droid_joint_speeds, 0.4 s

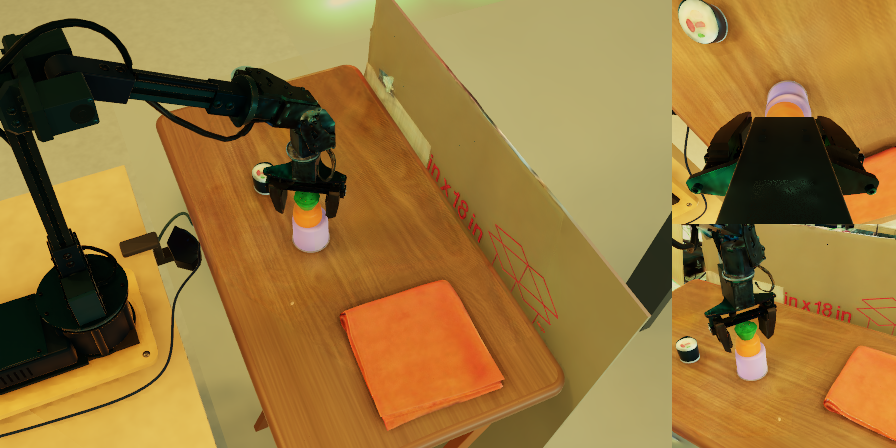R joints 4 2 28 -1 60 -55, 278 19 73, -1 0 -100, 86 -52 0, 51. Camera 87 -500 746, 25 56 -79, 91 -40 0

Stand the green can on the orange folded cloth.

[0.04, -0.13, -0.20, 0.00, 0.34, 0.02, 0.00]
